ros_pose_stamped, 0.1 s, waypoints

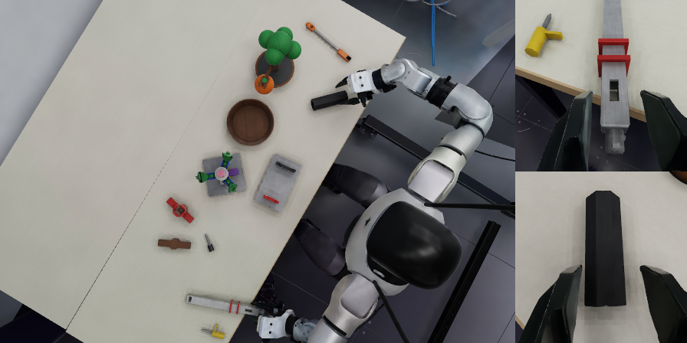R 238 -267 43, 46 53 -71, 74 -67 -2, 43. L 110 353 32, 77 36 -52, 42 -91 0, 32. Camera 293 65 1083, 2 -3 -100, -83 -56 0
right_pose: {position: {x: 0.2382, y: -0.2671, z: 0.0426}, orientation: {x: -0.848, y: -0.369, z: -0.343, w: 0.162}}
right_gripper: {position: 0.0435}
left_pose: {position: {x: 0.1104, y: 0.3529, z: 0.0317}, orientation: {x: -0.852, y: -0.187, z: -0.478, w: 0.105}}
left_gripper: {position: 0.0321}

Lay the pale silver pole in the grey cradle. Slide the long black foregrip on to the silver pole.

right_pose: {position: {x: 0.2385, y: -0.2673, z: 0.0426}, orientation: {x: -0.849, y: -0.368, z: -0.343, w: 0.163}}
right_gripper: {position: 0.0447}
left_pose: {position: {x: 0.1100, y: 0.3539, z: 0.0318}, orientation: {x: -0.853, y: -0.183, z: -0.477, w: 0.104}}
left_gripper: {position: 0.0332}
